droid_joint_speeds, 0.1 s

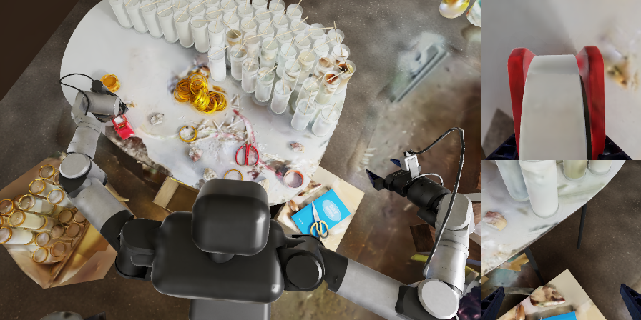R joints 60 -84 -56 -87 33 -58 20, 331 -527 191, 71 37 -60, 45 -89 -2, 103. L joints -67 70 -57 -51 76 64 54, 533 522 50, 36 25 -90, 56 -83 0, 55. Camera -7 -45 1110, 33 2 -94, 7 -100 1

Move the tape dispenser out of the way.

[0.00, 0.00, 0.00, 0.00, 0.00, 0.00, 0.00, 0.00, -0.03, -0.03, -0.02, 0.04, -0.03, 0.03, -0.02, 0.17]
